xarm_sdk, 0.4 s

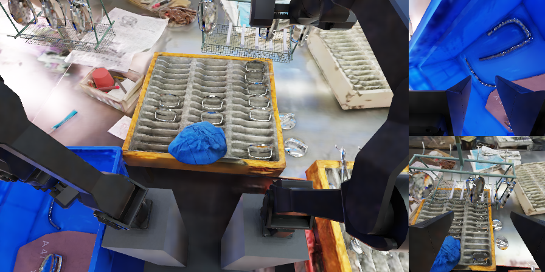R 355 -157 478, 75 -1 -66, 0 -100 1, 86. L 99 446 105, 19 27 -94, -50 -80 -33, 36. Camera -118 -1 737, 54 3 -84, 6 -100 1
right.set_servo_cartesian([354.9, -157.0, 477.6, 179.5, -48.4, 0.1])
right.set_gripper_position(850)
left.set_servo_cartesian([98.6, 446.0, 104.5, -160.5, -1.0, -32.7])
left.set_gripper_position(352)

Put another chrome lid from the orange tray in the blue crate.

right.set_servo_cartesian([354.9, -157.0, 477.7, 179.6, -48.4, 0.0])
left.set_servo_cartesian([194.3, 376.3, 145.2, -161.6, -1.0, -51.8])
left.set_gripper_position(355)
